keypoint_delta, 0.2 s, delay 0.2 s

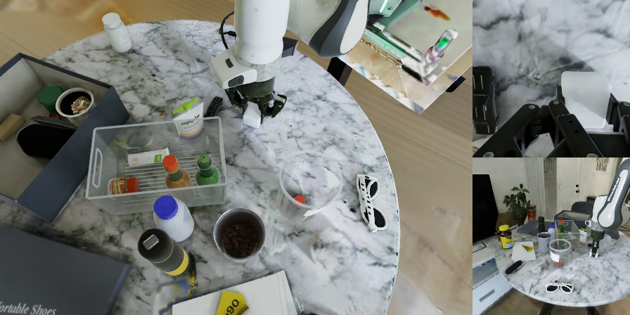R 43 613 429, 1 100 0, 93 -1 -37, 42. Camera 630, 0 89 46, 100 0 0

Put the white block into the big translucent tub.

R525407443536499485461500515
